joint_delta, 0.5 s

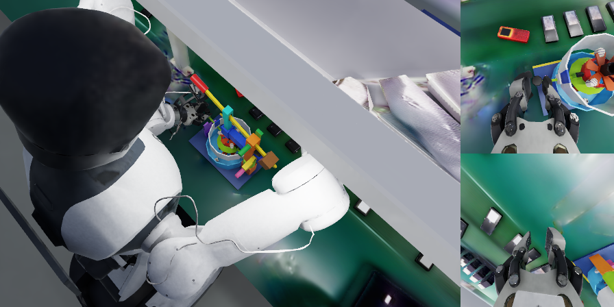R joints 41 -74 -80 -88 -151 10 -53, 413 -358 127, -14 -36 -92, -73 67 -15, 30. L joints -17 -66 60 -129 -70 41 65, 369 128 117, 78 -17 -61, -23 -97 -1, 19. Camera 54 -318 1131, 24 25 -94, 71 -70 0

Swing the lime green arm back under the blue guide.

R500500500500500500500501 L515475492487422496568481
